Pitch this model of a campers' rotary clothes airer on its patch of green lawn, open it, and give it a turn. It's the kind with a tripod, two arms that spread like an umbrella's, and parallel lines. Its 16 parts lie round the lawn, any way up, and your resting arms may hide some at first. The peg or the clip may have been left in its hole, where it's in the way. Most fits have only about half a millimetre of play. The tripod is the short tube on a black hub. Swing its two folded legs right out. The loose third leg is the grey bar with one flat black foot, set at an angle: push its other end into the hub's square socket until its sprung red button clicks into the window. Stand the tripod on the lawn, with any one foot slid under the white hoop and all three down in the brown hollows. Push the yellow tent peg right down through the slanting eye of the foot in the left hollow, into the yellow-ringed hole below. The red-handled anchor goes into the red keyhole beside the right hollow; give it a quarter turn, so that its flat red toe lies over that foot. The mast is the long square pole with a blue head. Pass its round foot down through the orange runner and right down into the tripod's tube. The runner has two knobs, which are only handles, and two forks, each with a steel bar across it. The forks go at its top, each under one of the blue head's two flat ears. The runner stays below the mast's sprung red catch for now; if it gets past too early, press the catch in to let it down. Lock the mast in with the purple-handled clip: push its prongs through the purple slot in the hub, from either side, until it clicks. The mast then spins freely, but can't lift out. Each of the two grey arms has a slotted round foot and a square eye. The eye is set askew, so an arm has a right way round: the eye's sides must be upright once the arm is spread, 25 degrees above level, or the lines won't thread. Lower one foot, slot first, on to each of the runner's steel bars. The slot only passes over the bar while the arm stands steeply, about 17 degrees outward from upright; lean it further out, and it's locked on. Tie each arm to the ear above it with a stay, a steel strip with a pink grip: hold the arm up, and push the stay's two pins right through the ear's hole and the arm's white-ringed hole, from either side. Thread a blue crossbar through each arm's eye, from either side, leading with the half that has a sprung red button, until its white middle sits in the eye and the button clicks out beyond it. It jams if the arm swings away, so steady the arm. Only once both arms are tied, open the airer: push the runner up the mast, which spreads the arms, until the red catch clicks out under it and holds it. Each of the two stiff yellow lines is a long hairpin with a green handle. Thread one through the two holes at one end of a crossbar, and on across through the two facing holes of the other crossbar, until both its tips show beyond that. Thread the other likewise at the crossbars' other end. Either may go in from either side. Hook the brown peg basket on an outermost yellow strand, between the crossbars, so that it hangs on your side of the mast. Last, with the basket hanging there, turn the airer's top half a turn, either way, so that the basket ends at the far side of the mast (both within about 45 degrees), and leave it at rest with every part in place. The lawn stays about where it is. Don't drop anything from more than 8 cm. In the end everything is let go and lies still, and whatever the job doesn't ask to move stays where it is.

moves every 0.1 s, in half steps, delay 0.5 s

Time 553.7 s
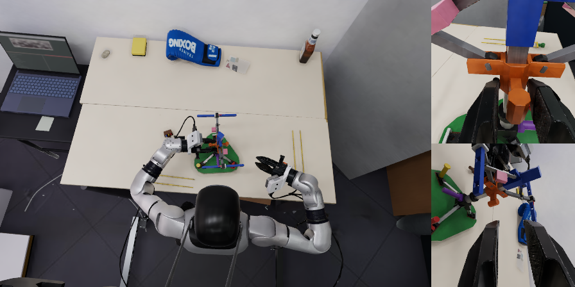C571 R539708302417527549502414550022e586712237 L507730323596521517518495402024e437723278

L496496498504454502490
L496498498504454502490
L496500498504456502490
L496504496502456502490
